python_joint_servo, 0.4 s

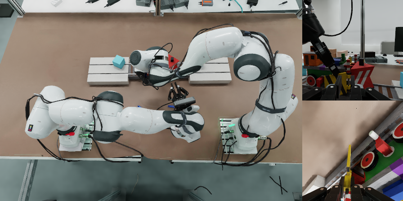R joints 41 33 29 -99 -42 107 -41, 340 -23 148, 30 -38 -88, 77 64 -1, 14. L joints -100 63 10 -72 67 81 -135, 237 -102 164, 96 29 0, 29 -96 -1, 20. Camera -248 14 1157, 36 2 -93, 1 -100 -2
right.servo_j([0.723, 0.568, 0.501, -1.727, -0.738, 1.860, -0.718])
right.gripper.move(0.014)
left.servo_j([-1.743, 1.091, 0.178, -1.263, 1.174, 1.409, -2.357])
left.gripper.move(0.020)

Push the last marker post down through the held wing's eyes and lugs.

right.servo_j([0.722, 0.542, 0.496, -1.763, -0.752, 1.884, -0.710])
left.servo_j([-1.743, 1.091, 0.178, -1.263, 1.174, 1.411, -2.357])
left.gripper.move(0.019)
